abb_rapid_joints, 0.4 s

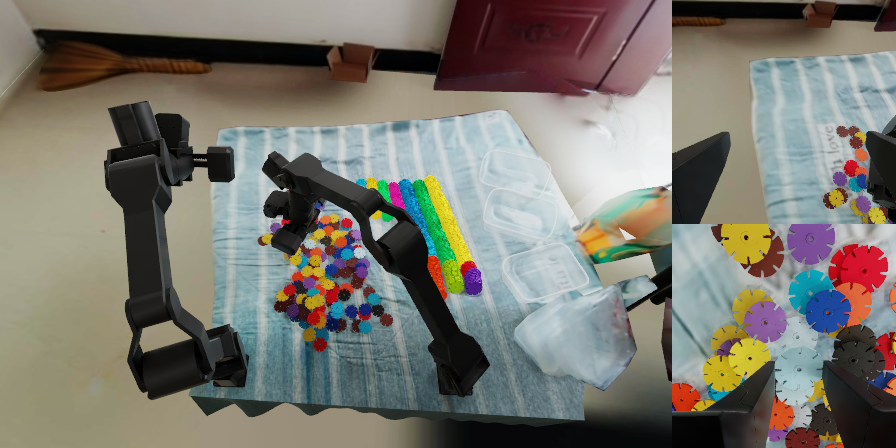R joints 45 134 114 -65 -4 -22, 327 113 36, 1 10 -99, 92 -38 -3, 27. L joints 19 68 74 -46 16 13, 333 296 300, 78 -2 -63, -2 -100 1, 86. Camera -184 8 862, 55 2 -83, 3 -100 0
T_ROB_R: MoveAbsJ [44.8,134.4,113.7,-64.6,-3.9,-22.3], vmax, fine, tool0;
T_ROB_R: g_MoveTo 26.6;
T_ROB_L: MoveAbsJ [19.0,68.1,73.8,-46.5,15.9,13.0], vmax, fine, tool0;
T_ROB_L: g_MoveTo 86.0;

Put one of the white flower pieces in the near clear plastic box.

T_ROB_R: MoveAbsJ [43.9,132.0,110.8,-64.6,-3.8,-22.1], vmax, fine, tool0;
T_ROB_R: g_MoveTo 21.5;
